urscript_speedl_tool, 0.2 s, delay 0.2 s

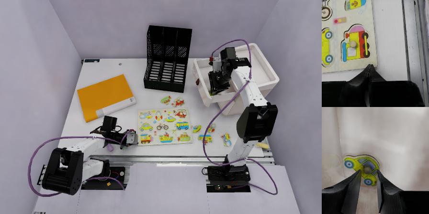R 261 777 546, -20 93 32, 96 11 26, 25. L -144 934 325, 85 53 5, -2 12 -99, 0. Camera 957, -2 86 51, 100 2 0

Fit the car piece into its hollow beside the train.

speedl(in_tool([0.031, 0.010, -0.041, 0.00, 0.01, 0.00]), a=5) # right
rq_move(255) # right
speedl(in_tool([0.000, 0.000, 0.000, 0.00, 0.00, 0.00]), a=5) # left
rq_move(255) # left
